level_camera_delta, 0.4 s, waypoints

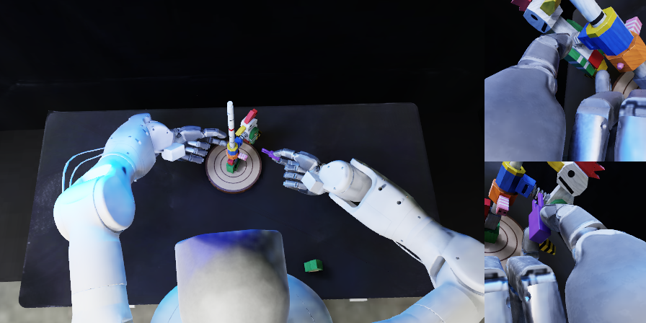R 81 1062 431, -91 -3 42, 10 -98 15, 12, tips -43 -84 197, -42 -104 198, -26 -75 100, -5 -78 94, 13 -85 83. L -61 1086 483, 100 1 -6, -1 100 -3, 41, tips -46 72 198, -46 120 198, -25 76 99, -4 79 94, 15 84 84. Camera 1231, -1 93 36, 100 1 0

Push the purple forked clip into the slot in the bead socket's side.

R502506502504499495488t500500500i500500500m500500500l500500500 L504500500500501500502t500501500i500499500
